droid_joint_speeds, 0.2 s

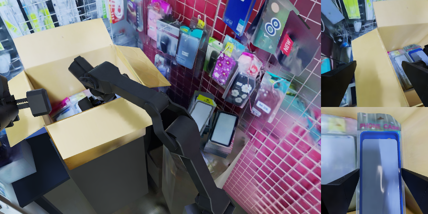R joints 34 122 115 -59 22 12, 453 -9 175, 51 -11 -85, 22 -94 26, 74. L joints 0 70 78 -42 -1 0, 363 229 337, 83 1 -56, 0 -100 -2, 86. Camera -129 -9 795, 61 -20 -77, -30 -95 1

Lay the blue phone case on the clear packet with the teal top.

[-0.01, 0.02, -0.01, 0.03, -0.01, -0.01, 0.28, 0.00, 0.00, 0.00, 0.00, 0.00, 0.00, 0.00]
